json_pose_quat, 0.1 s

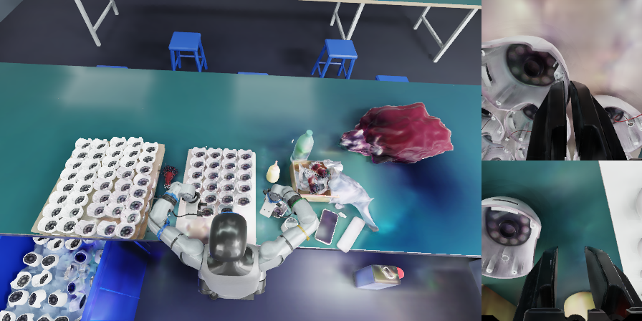R 296 -162 66, 14 10 -99, 38 91 14, 22. L 250 167 68, -4 -14 -99, 3 99 -14, 4. Camera -192 -15 1181, 54 0 -84, 3 -100 3
{"right": {"position": [0.296, -0.162, 0.066], "rotation": [0.058, 0.200, 0.976, 0.061], "gripper": 0.022}, "left": {"position": [0.250, 0.167, 0.068], "rotation": [0.020, -0.017, -0.997, 0.071], "gripper": 0.004}}

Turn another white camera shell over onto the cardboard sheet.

{"right": {"position": [0.296, -0.171, 0.061], "rotation": [0.036, 0.243, 0.969, 0.030], "gripper": 0.021}, "left": {"position": [0.253, 0.168, 0.063], "rotation": [0.017, -0.017, -0.998, 0.064], "gripper": 0.000}}
